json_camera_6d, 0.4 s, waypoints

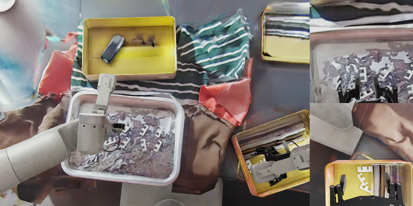R 303 181 880, -38 33 87, -34 -92 20, 69. L -136 68 947, 2 0 100, 100 8 -2, 24. Camera 1000, 0 -21 -98
{"right": {"position": [0.303, 0.181, 0.880], "rotation": [-0.860, 0.221, -0.460, -0.341, -0.919, 0.197], "gripper": 0.069}, "left": {"position": [-0.136, 0.068, 0.947], "rotation": [0.080, -0.997, -0.003, 0.997, 0.080, -0.019], "gripper": 0.024}}

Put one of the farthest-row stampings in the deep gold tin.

{"right": {"position": [0.303, 0.181, 0.880], "rotation": [-0.861, 0.221, -0.459, -0.340, -0.920, 0.195], "gripper": 0.070}, "left": {"position": [-0.137, 0.080, 0.952], "rotation": [0.064, -0.998, 0.014, 0.998, 0.063, -0.016], "gripper": 0.023}}
